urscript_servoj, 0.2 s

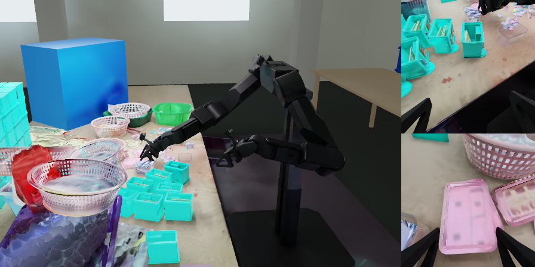R joints -52 -8 54 -30 -47 -34 21, 679 -15 32, 78 -3 -63, -3 -100 0, 72. L joints -22 -37 20 122 48 -22 -50, 315 304 155, 73 -38 -57, -46 -89 0, 99. Camera 567 1784 823, -10 -93 -34, -99 11 0
servoj([-0.9097, -0.1471, 0.9416, -0.5258, -0.8187, -0.5869, 0.3726]) # right
rq_move(72) # right
servoj([-0.3855, -0.6422, 0.3404, 2.1209, 0.8329, -0.3813, -0.8675]) # left
rq_move(2) # left

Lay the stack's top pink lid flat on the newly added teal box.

servoj([-0.8975, -0.0907, 0.9647, -0.6940, -0.7881, -0.6556, 0.4633]) # right
rq_move(115) # right
